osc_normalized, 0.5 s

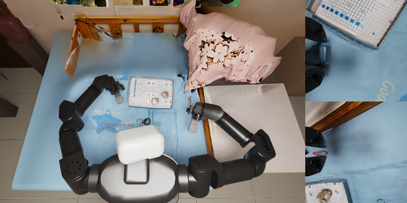R 422 -317 200, 34 -3 -94, 26 96 6, 16. L 609 207 131, 27 0 -96, -42 90 -12, 50. Camera -1 -46 1320, 40 -1 -91, 0 -100 1

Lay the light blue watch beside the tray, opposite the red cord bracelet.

[0.000, 0.000, 0.000, 0.000, 0.000, 0.000, 0.63, -0.004, -0.006, -0.040, 0.003, -0.001, -0.029, 0.06]
